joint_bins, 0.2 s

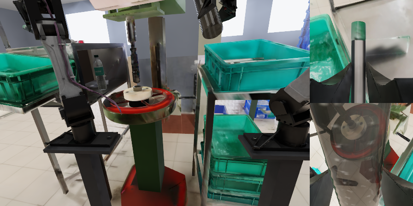R joints 28 60 80 -40 -14 17, 247 -120 368, 69 64 -33, 54 -76 -34, 67. L joints 45 110 138 -46 -14 -11, 337 703 417, 47 82 -31, 88 -46 11, 22. Camera -404 -5 277, 93 15 -34, 13 -99 -7

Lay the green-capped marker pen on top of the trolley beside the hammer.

146 118 102 159 139 129 145 120 142 145 123 131 137 19
